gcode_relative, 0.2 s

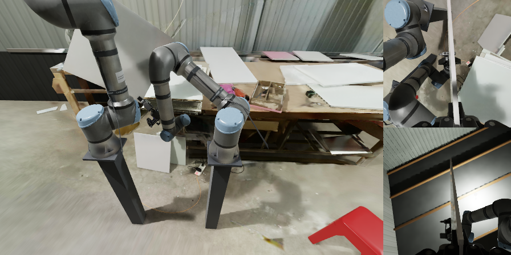R 275 182 1019, -7 63 77, -91 -36 21, 6. L 333 307 1495, -10 -30 -95, 92 33 -20, 6. Camera -571 -171 1483, 78 4 -62, 5 -100 0

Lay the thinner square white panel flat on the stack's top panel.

T1 G91 G1 X3.7 Y-9.6 Z5.7 A-2.6 B-0.8 C-2.7 S0.1
T2 G91 G1 X6.3 Y9.0 Z-0.6 A-2.6 B-0.7 C-2.8 S0.4
